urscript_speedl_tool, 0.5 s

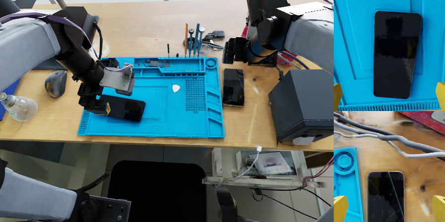R 203 455 370, 6 89 45, 99 1 -15, 81. L -193 454 267, 15 99 2, -15 5 -99, 93. Camera 552, -6 91 41, 100 7 0

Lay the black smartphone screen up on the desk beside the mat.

speedl(in_tool([-0.002, 0.001, 0.006, 0.00, 0.00, 0.00]), a=5) # right
rq_move(36) # right
speedl(in_tool([0.000, -0.001, 0.004, -0.01, -0.01, 0.03]), a=5) # left
rq_move(0) # left
